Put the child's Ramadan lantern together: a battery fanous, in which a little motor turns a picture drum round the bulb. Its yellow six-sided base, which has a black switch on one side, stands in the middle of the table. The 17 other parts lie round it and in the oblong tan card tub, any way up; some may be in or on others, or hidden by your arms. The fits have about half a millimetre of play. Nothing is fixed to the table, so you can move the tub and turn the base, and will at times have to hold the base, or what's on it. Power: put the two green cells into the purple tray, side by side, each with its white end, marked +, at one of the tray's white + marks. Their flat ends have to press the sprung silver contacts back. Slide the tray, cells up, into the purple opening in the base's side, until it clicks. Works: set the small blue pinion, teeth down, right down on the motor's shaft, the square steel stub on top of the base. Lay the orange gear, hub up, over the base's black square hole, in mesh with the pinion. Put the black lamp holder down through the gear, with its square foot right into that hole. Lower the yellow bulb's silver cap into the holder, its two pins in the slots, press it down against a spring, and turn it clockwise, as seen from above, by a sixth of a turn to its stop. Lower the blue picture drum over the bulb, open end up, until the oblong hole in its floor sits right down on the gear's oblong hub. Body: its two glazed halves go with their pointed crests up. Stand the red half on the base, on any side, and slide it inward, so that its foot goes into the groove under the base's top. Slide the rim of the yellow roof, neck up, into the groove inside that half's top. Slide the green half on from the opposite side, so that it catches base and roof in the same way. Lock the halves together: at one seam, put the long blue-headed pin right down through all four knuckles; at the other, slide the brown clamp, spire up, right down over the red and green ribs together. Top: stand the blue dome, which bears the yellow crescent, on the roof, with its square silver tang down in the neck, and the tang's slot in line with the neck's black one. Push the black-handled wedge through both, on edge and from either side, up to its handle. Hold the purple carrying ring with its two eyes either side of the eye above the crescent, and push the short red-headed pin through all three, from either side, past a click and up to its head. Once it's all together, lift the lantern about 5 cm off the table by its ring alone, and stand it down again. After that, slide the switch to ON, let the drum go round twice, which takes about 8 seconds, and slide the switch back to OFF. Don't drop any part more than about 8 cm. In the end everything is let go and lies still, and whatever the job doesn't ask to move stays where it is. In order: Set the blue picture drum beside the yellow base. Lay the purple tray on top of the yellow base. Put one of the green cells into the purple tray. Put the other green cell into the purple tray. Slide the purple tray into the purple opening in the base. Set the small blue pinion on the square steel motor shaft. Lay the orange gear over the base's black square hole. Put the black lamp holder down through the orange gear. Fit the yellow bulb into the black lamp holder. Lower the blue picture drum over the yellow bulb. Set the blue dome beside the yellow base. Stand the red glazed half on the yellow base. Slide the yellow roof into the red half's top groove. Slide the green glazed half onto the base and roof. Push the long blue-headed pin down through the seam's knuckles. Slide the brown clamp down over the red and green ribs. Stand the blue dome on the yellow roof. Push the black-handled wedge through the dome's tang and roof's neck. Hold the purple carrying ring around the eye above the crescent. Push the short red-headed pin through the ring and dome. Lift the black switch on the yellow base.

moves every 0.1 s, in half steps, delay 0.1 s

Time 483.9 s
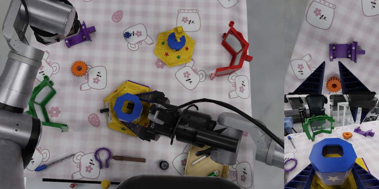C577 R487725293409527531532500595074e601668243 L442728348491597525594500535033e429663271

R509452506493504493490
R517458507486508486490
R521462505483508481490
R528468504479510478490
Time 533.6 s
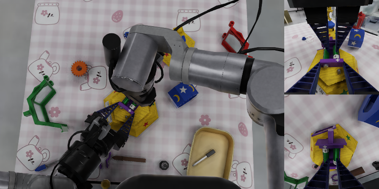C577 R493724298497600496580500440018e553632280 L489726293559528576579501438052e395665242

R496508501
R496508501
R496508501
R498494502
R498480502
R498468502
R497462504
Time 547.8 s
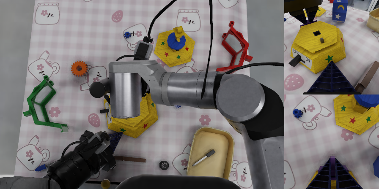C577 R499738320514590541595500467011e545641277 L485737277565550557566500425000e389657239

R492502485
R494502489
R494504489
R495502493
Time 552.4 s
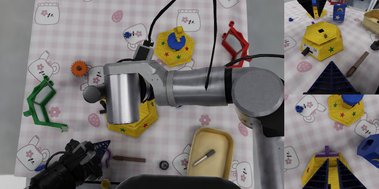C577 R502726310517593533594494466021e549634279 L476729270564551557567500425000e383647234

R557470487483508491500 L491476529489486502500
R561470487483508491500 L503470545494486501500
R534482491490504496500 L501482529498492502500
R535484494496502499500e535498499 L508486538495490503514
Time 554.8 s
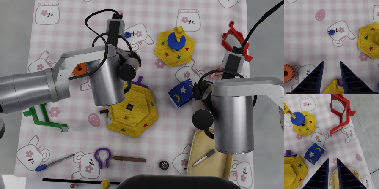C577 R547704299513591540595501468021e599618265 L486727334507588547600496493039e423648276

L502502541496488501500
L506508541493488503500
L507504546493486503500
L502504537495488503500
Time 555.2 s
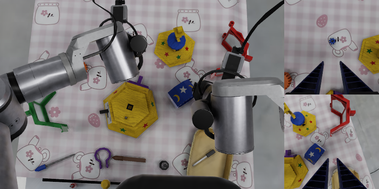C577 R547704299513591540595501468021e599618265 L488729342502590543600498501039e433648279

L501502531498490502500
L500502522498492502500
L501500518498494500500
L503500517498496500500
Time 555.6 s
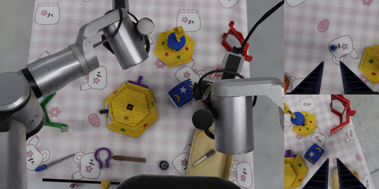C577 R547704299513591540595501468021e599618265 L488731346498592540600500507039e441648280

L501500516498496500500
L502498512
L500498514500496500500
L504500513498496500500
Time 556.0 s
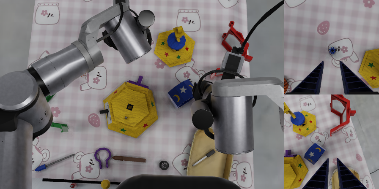C577 R547704299513591540595501468021e599618265 L488731349497592539600500509039e445648281

L504498513
L500496510
L499496504
L502496502
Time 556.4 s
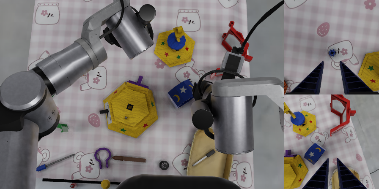C577 R547704299513591540595501468021e599618265 L488732350496593538600500510039e448648281

L502496502
L499498504
L499498504
L500496502
L502496502
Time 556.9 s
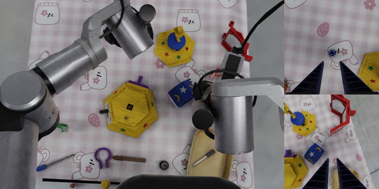C577 R547704299513591540595501468021e599618265 L489732350496593538600500510039e448648281

L502498502
L499498504
L500496502
L500496502
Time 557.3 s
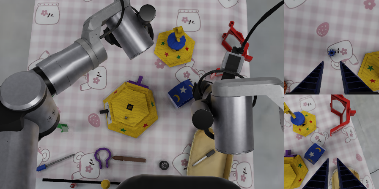C577 R547704299513591540595501468021e599618265 L489732350496593538600500510039e448648281

L499496504
L499498504
L499498504
L502496502
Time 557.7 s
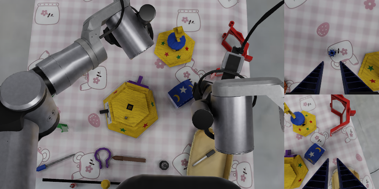C577 R547704299513591540595501468021e599618265 L489732350496593538600500510039e448648281

L502496502
L501504506
L500512510
L498520512
L496524512
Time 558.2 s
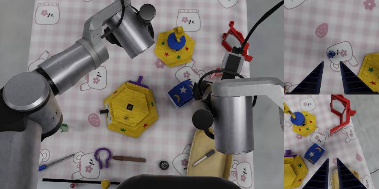C577 R547704299513591540595501468021e599618265 L489733351496592538600500509039e449649280

L494522509
L495516507
L497512508
L499512506
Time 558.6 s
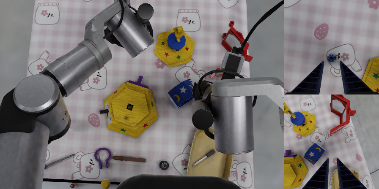C577 R547704299513591540595501468021e599618265 L489737353496592538600500510039e453651279

L497510506
L497508506
L499508506
L499506506
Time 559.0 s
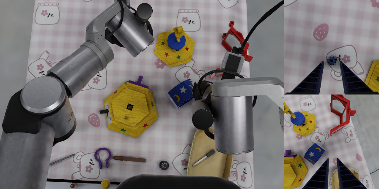C577 R547704299513591540595501468021e599618265 L488740354496592538600500509039e456652279

L499504506
L499502504
hold
L500498502500500500460
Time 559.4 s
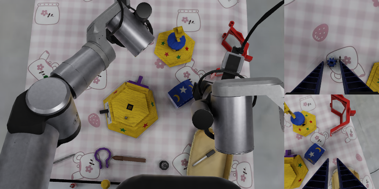C577 R547704299513591540595501468021e599618265 L488741354496592538600500510039e458652278

L500498502500500500460
L498498502500498500475
L498500502500498500480
L498500502500498500480
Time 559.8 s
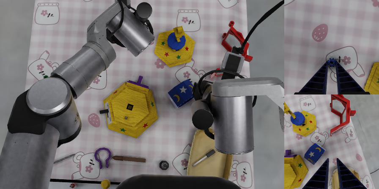C577 R547704299513591540595501468021e599618265 L488741354496592538600500509020e458652278

L498498502500500500480
hold
hold
hold
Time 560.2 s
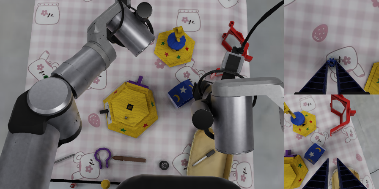C577 R547704299513591540595501468021e599618265 L488741355496592538600501509020e458652278

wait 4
L500492500
L500484498
L503470482496498501490
L503458468491498505490
L505458454487500506490
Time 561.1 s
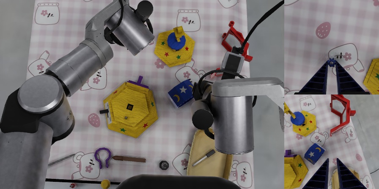C577 R547704299513591540595501468021e599618265 L487737351494594535599502511020e454650279

L505466442483500505490
L506470438483498505490
L504470440485498506490
L504470438487500506490
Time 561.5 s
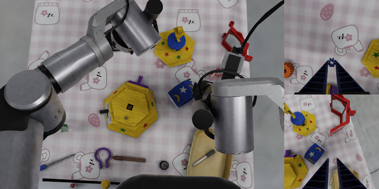C577 R547704299513591540595501468021e599618265 L487730339489597523599508512020e450647281

L502470438487500504490
L505480458491502503490
L502480460
L503476444496500501490
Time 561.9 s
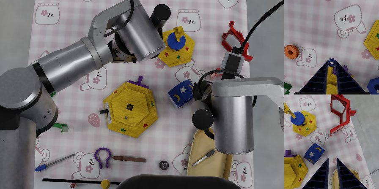C577 R547704299513591540595501468021e599618265 L488726329486598515599512510020e447645282

L503474434494502501490
L505484458
L503484458
L499478441502502498490
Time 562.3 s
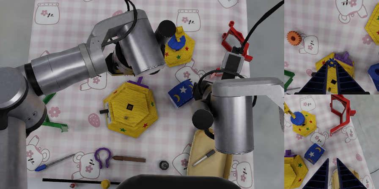C577 R547704299513591540595501468021e599618265 L488721317485598512599513510020e441644282

L503474434505504497490
L503482456e479474503
L503482456507504497490e479468503
L498476447513504496490
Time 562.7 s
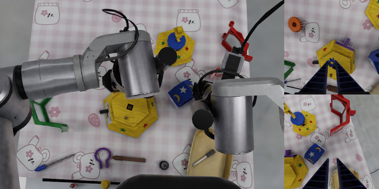C577 R547704299513591540595501468021e599618265 L488716305487598515599511510020e435641281

L503474434513508496490
L501484456509506497490
L501486456511506496490e488470502
L499480445517504493490e488464502
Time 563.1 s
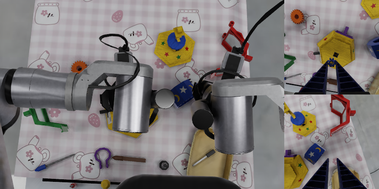C577 R547704299513591540595501468021e599618265 L488712294491597523599508508020e431638281

L502478439517508493490
L499508457515508494490
L498534473513506494490
L496544485504502499490e504502501
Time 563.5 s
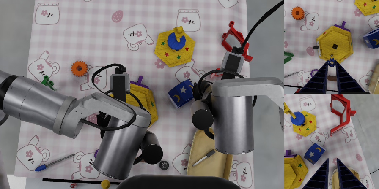C577 R547704299513591540595501468021e599618265 L488710286496594534600502505020e429635281

L500538498e508492503
L500526514
L498522510
L499520506
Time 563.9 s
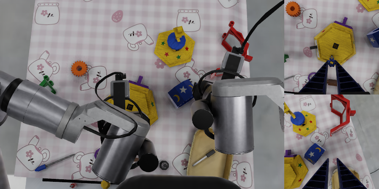C577 R547704299513591540595501468021e599618265 L488718285497593536600501504020e430636281

L499516504
L502514502
L502508500
L500508500e504492503
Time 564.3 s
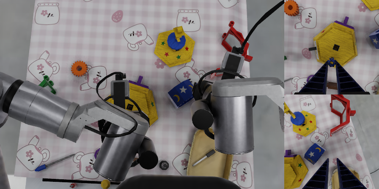C577 R547704299513591540595501468021e599618265 L488720286497593536600501505020e430638281

L500510502e504492503
L499510506
L501510504
L502508502
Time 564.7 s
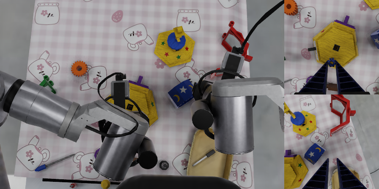C577 R547704299513591540595501468021e599618265 L488722286497593536600501504020e430637281

L500504500
hold
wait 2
L500510500502502498490
L500518500504502499490
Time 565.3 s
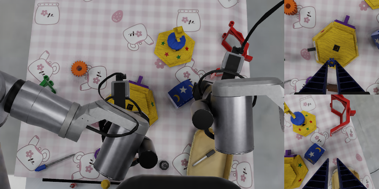C577 R547704299513591540595501468021e599618265 L488723287498593537600501504020e430638281

L499518496
L501516496
L500512500
L500508500
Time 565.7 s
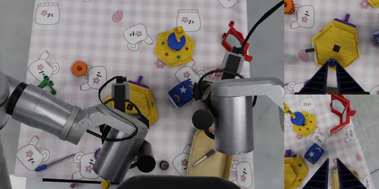C577 R547704299513591540595501468021e599618265 L488726286498593538600501503020e430640281

L502508500
L500510500
L500512500
L500508500
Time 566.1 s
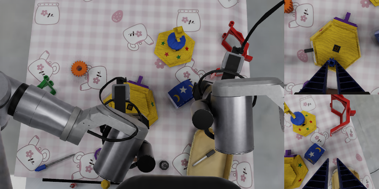C577 R547704299513591540595501468021e599618265 L488728286498593538600501503020e430641281

L500504500
hold
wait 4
L500502500500500500514
L500502500500500500511
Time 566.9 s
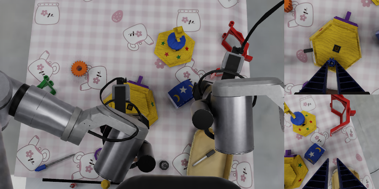C577 R547704299513591540595501468021e599618265 L488728286498593538600501504020e431641281

L500502500500500500508
L500500500
L500500500
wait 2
L501490496
L499482492
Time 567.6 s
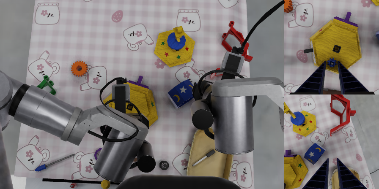C577 R547704299513591540595501468021e599618265 L488728286498593538600501504030e430641281

L495466495
L488454498502500500500
L471462520506500499506
L454476537506498499506
